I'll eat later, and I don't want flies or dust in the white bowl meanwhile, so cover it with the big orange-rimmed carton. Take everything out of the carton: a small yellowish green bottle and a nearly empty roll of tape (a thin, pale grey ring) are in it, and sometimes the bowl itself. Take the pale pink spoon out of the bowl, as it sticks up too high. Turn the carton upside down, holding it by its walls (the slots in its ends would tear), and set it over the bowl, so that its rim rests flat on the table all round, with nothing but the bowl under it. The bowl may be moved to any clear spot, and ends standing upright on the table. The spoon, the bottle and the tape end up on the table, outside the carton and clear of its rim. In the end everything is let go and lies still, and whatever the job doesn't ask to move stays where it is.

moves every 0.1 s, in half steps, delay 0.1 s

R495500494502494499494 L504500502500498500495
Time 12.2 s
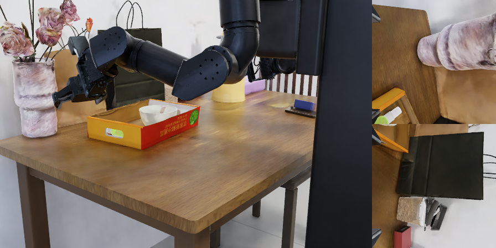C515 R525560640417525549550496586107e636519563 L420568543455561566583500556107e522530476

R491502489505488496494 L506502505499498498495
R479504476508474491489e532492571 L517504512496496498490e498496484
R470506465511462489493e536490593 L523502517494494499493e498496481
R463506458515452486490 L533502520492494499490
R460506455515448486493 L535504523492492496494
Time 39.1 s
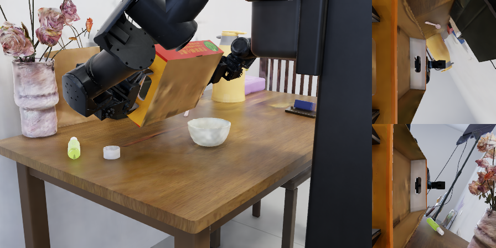C515 R511553601441499419464590526107e609521613 L474552543548497587537410476107e491505444

R519466473474520480500 L530466492490480470500
R518466474475522481500 L531464491490480470500e547484459
R520480474477522480500e535514440 L533482487488480469500e553488464
R523496477476520478500e533508444 L532494486488480469500
R528508481478520474500 L533504484487480470500
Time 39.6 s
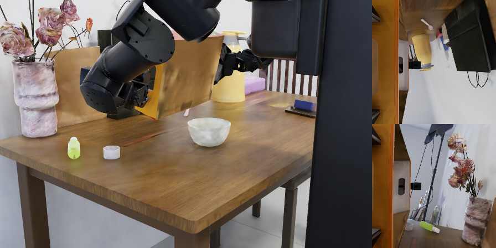C515 R516545600425496434485598511107e618524601 L477546540527495596515402490107e501500434

R524506482479522473500 L530502487485480471500
R521504481480522475500e529504432 L530502487484480472500
R520504480480522475500e548490448 L529502488482480473500
R526514475482520471500 L531502488480480475500
R525514470484520469500 L531502491480478475500
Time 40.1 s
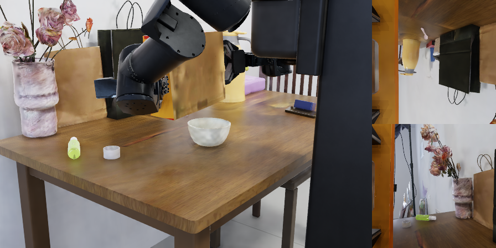C515 R520546599412505452509599495107e625525586 L481547537506505600491401506107e513496427

R522510470486518468500e571466455 L534500492480480475500
R524508466487516470500e575460463 L537500492480482475500
R528510458487514470500 L534500492477482477500
R525510458487514467500 L534500492477482477500
R522508460487512467500e548462461 L536498495478486474500
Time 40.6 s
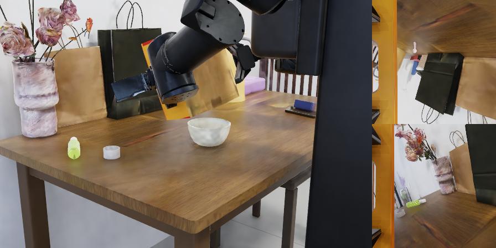C515 R525548598408527470533592479107e639518575 L485549533488526596467408521107e528489422

R522504460487510470500e547460476 L539500495478488474500
R524508456487506467500 L538502496476490475500e549480498
R523510457487506467500 L538502496475492474500e544484501
R517506459487506470500e522478486 L536500500478492474500
R515506461486506468500e520480497 L536502500478492474500
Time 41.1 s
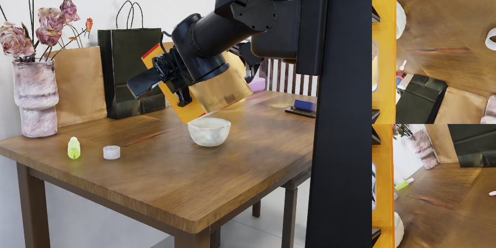C515 R532553596417552480556575464107e647511566 L490553529483552584444425535107e539484421

R515510461487502467500 L537508502476494475500
R512512463488502469500 L535508506476494475500
R509512465488502469500 L535508509478496474500
R506510465487502470500e491512517 L533506510478498474500
R502514466482498471500e489518539 L533512513481500472500
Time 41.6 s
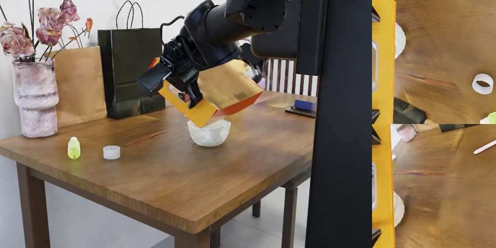C515 R538559593437575480573548452107e647511565 L494559525490576565426451546107e542486423

R503522465481494469500 L529518515484502469500
R499540466478494471500 L531536517484504467500
R496556465476494473500e467530556 L528552516486506465500e467566533
R492534470485494487500e489514561 L525528519496506478500e483542523
R492530470485490487500 L521528521496504478500
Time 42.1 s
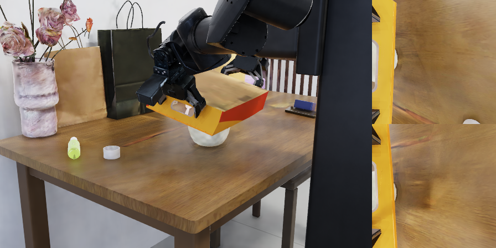C515 R541570591460586470581518444107e641517574 L497570523509587548416480551107e536498428

R499548466476492475500 L529546515487504467500
R493558468477494480500e462522549 L523554517491506472500
R487550470485494491500e476510551 L519548521499506483500
R495542471490490493500 L525540519501506484500
R494522469490492497500 L525518519501504489500
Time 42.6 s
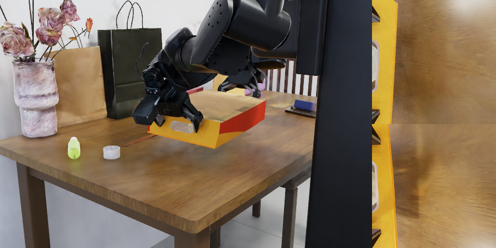C515 R542583591474588460582498443107e636520585 L498583522524589539414500551107e530507434

R492516470493492500500 L523512520505504494500
R493518468492492503500e500496530 L525516519506504495500
R493518465492494503500e503494533 L523516517506504495500
R498514468496492501500 L524510522506506495500
R497506467494492502500 L524504522506506495500
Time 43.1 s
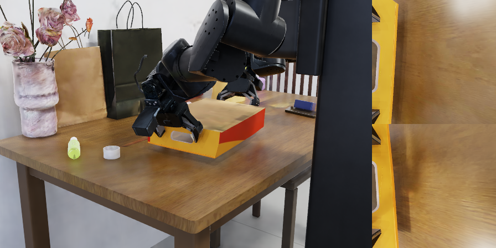C515 R541590591476588459582497444107e634520591 L498590523525589538414502551107e529509436

R496504468492492503500 L524500522506504495500e510510510
R494504466494492505500 L525502519506504495500e513508510
R494506466495494504500e499496518 L523502520506504495500
R495506464492494503500e497496520 L520502520506504495500
R496502468494492502500 L521500521506506495500
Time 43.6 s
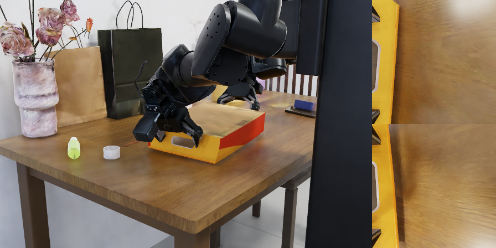C515 R542593591475588459582497443107e634520593 L498593523525589538414503551107e529511438

R496496468494492502500 L523496520506506495500
R493494468492492503500 L525492519506504495500
R494494466492494503500 L526490520506504495500
R494492466494494502500 L526490520506504495500
R494492466495494504500 L526490520506504495500
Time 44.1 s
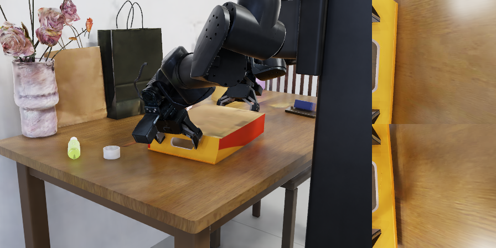C515 R542594591476588459583496444107e634520595 L498594523525589538414503551107e529511438

R493490465494492505500 L525490519506504495500
R493490465494492505500 L525490519506504495500
R493490465492492503500 L525490519506504495500
R493490465492494503500 L525490519506504495500
R493490465492494503500 L525490519506504495500
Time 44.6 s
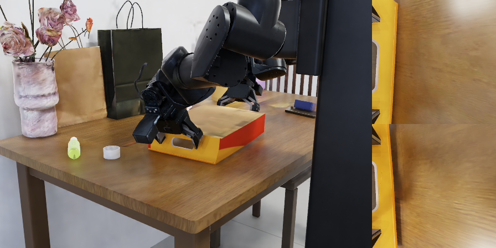C515 R542594591476588459583496444107e634520595 L498594523526589538414503551107e529511438

R493490465494494505500 L525490519506504495500
R493490465494494505500 L525490519506504495500
R493490465492494503500 L525490519506504495500
R493490465492494503500 L523490520506504495500
R493490465492494503500 L523490520506504495500
